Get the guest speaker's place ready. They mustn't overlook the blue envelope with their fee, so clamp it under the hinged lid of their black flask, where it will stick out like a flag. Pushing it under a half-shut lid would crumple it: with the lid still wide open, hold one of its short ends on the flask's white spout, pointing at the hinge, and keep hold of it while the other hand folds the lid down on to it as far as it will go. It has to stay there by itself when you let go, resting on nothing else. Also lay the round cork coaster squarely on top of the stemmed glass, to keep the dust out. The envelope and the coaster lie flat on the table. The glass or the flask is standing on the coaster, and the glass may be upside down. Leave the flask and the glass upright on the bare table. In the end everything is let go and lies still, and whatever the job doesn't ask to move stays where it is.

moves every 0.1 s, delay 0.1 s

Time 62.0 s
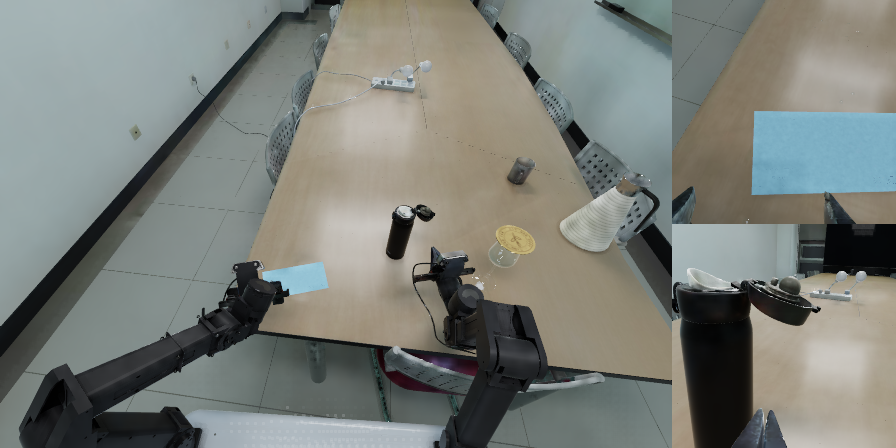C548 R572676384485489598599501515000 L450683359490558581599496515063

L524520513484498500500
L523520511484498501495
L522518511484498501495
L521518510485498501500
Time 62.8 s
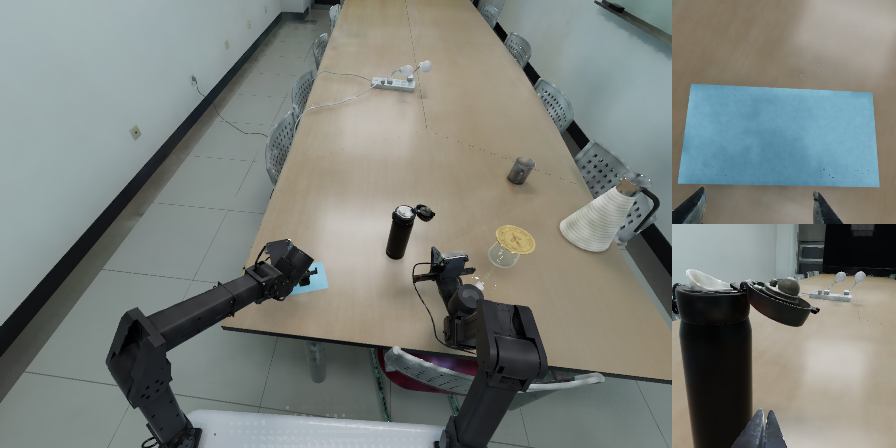C548 R572676384485489598599501515000 L467688368490578562598497520052

L506515502492499503500
L505514501493499503500
L505514501493499503500
L505514501493499502500
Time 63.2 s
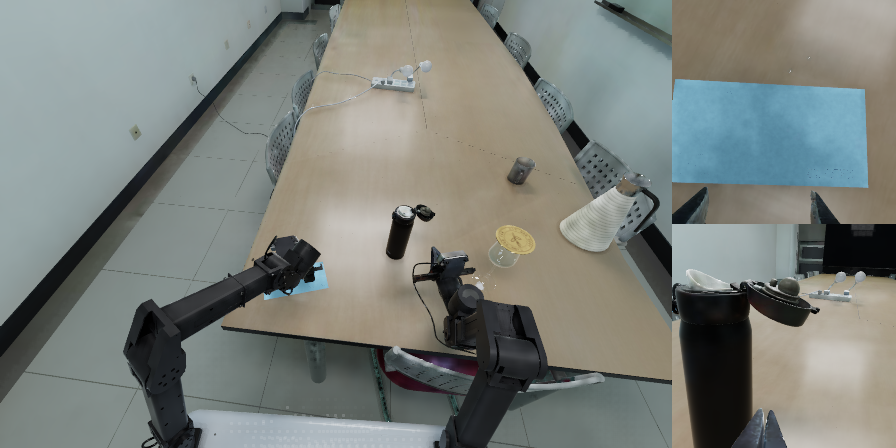C548 R572676384485489598599501515000 L470689370489581558598498521051

L505514501493499502500
L503514499494499502500
L500513498495500503500
L498512498496500503500
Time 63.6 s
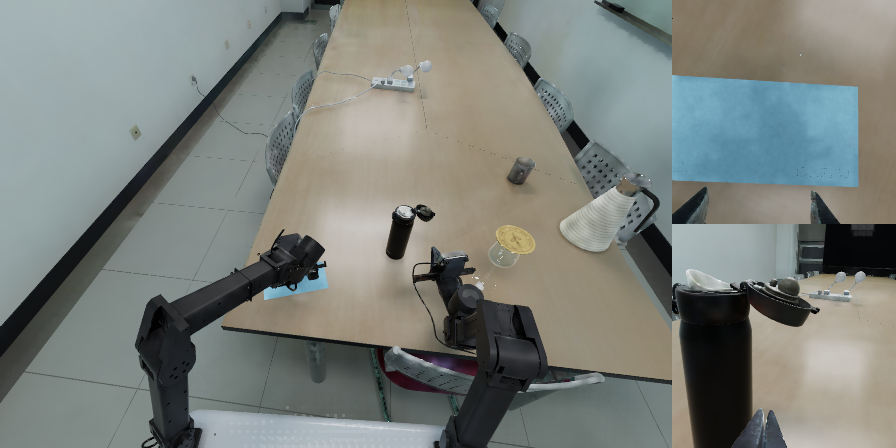C548 R572676384485489598599501515000 L472689371490583554598498522051

L498512498497500503500
L498512498497500503500
L498512498497500503500
L498509498497500503500
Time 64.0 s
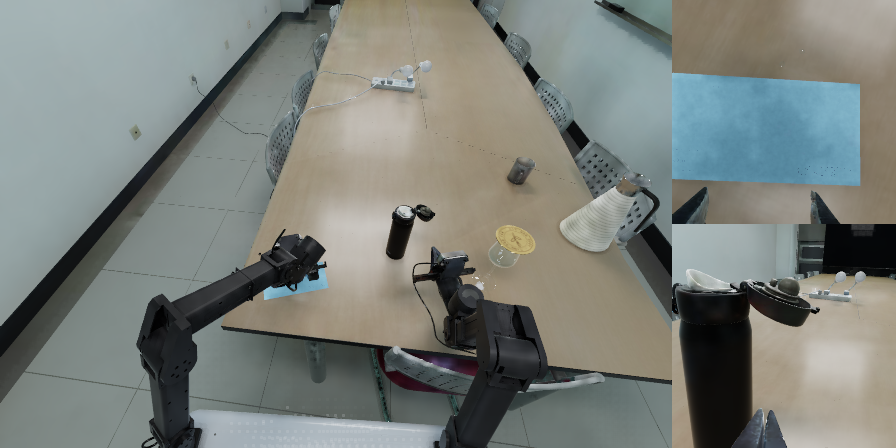C548 R572676384485489598599501515000 L472691371489584553598499521051

L498505499
L499502500
hold
hold
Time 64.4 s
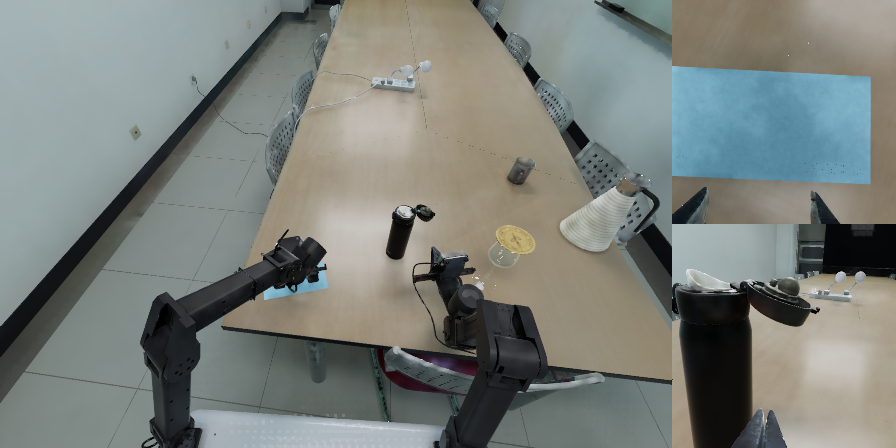C548 R572676384485489598599501515000 L471692371488585552598501521051

L498513507
L496526514
L496528515
L497527516
L499525516
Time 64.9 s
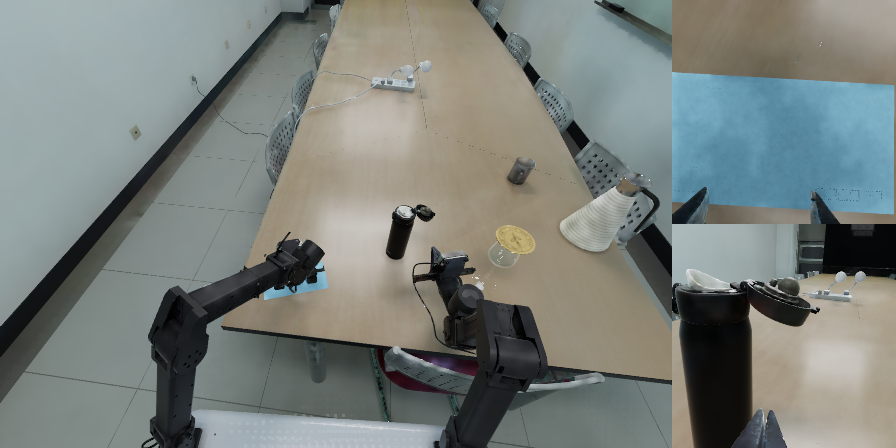C548 R572676384485489598599501515000 L469701375486585551597503522051

L500525514
L500517509
L501513507
L501513506
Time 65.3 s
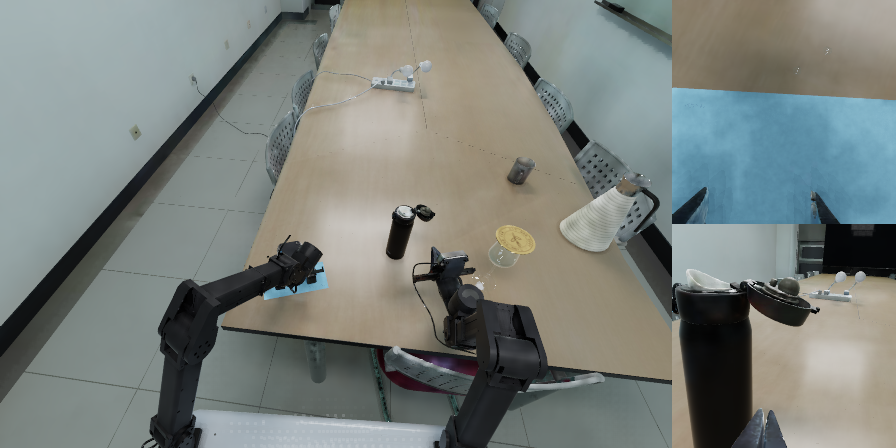C548 R572676384485489598599501515000 L469708379486585551597503522051

L501514505
L501512504
L502508503
L501507502
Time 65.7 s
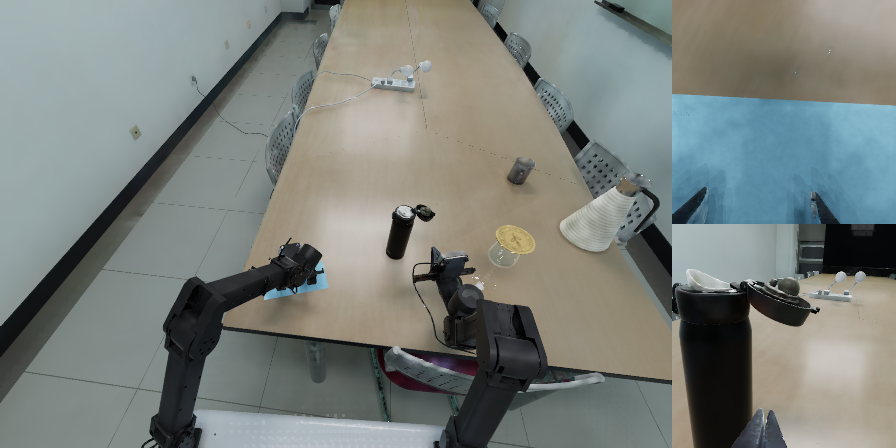C548 R572676384485489598599501515000 L469713381486585552598502522051

L501508501
L501509501
L502510501
L502507500
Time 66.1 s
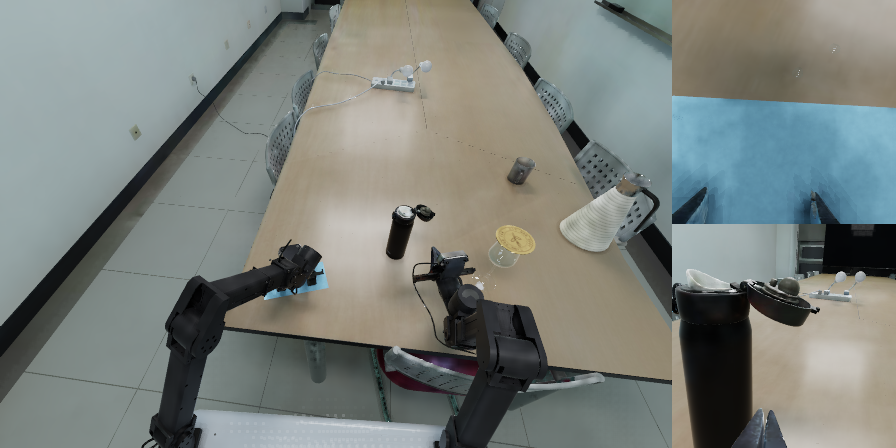C548 R572676384485489598599501515000 L468715381487584552598502522051

L501506499
L500506498
L500506497
L501506497
L501506497
L500505497
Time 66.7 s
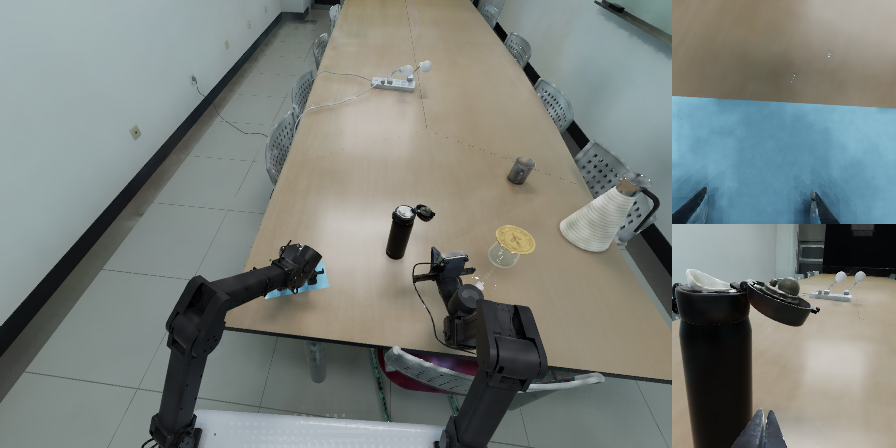C548 R572676384485489598599501515000 L469715382487584553598501522050

L500505497
L501505497
L500504497
L500504497
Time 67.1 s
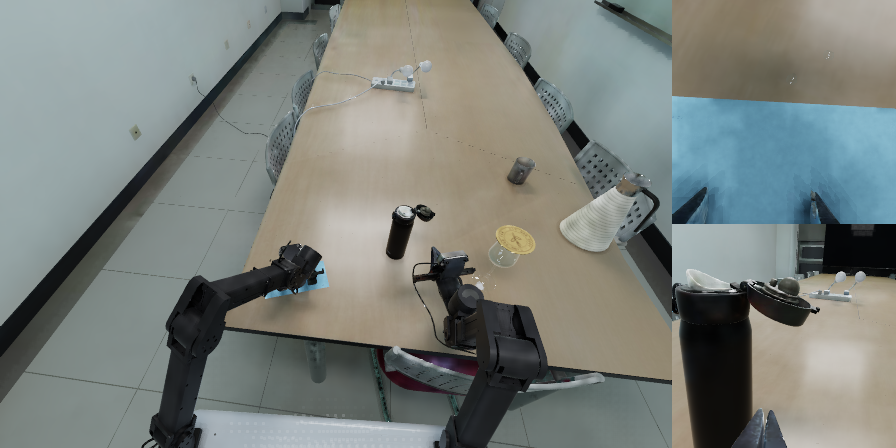C548 R572676384485489598599501515000 L469715382487584553598501522050

L501504497
L500504497
L500504497
L500504497
L500504497
L496503498
L493503498
L482503499
L471503500
L464503501
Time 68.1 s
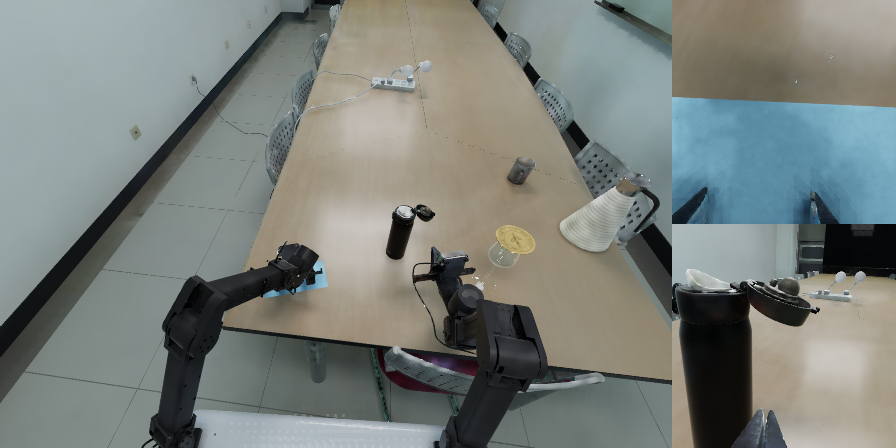C548 R572676384485489598599501515000 L467715383489584554598500520050

L465504500
L467504499
L467504499
L465504499
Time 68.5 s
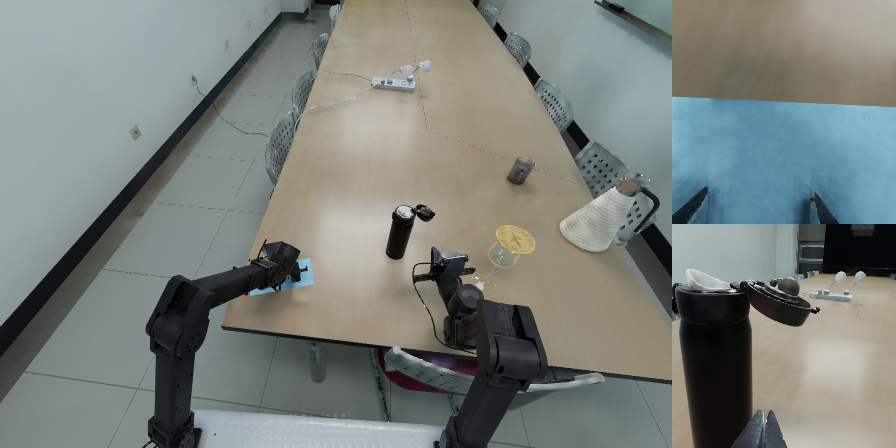C548 R572676384485489598599501515000 L455715385489583554598499521050

L465504499
L468504498
L473504497
L477504496
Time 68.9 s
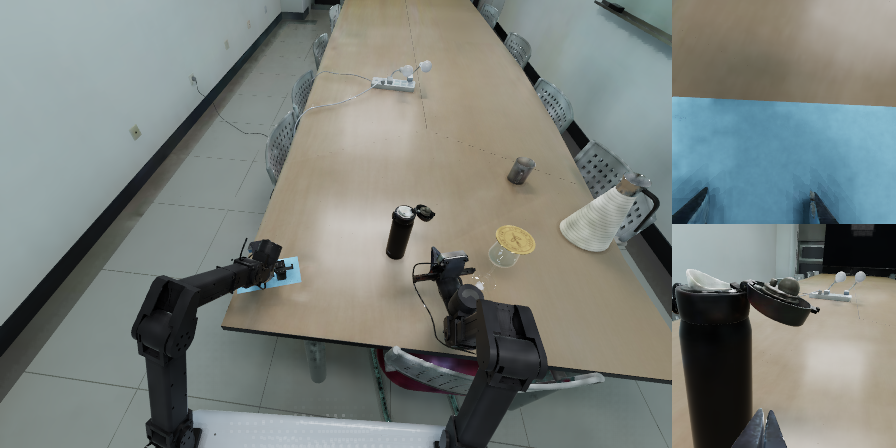C548 R572676384485489598599501515000 L445715387489583554598499521050

L485504496
L486504496
L487504495
L485504495
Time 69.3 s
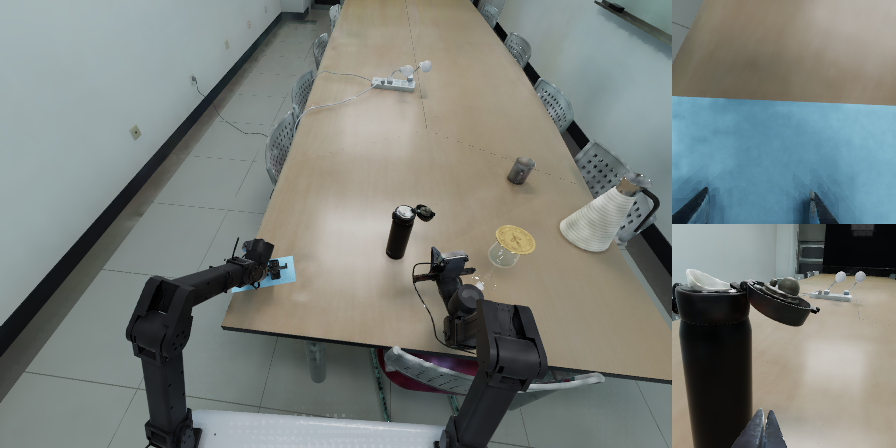C548 R572676384485489598599501515000 L440715387489583554598499520050

L485504495498498501500
L486504496498498501500
L486504496497498502500
L487504495497499502500
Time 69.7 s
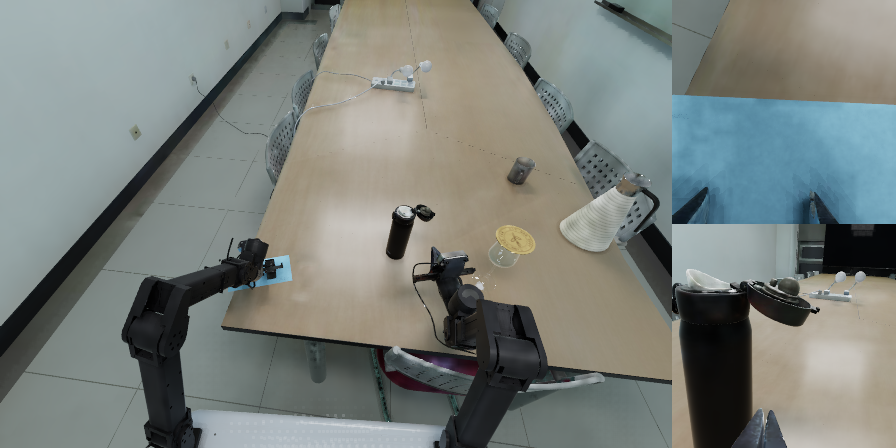C548 R572676384485489598599501515000 L437715388489583555598499521050

L490504495497499501500
L493504494497499501500
L494504494497498501500
L494504494497498501500
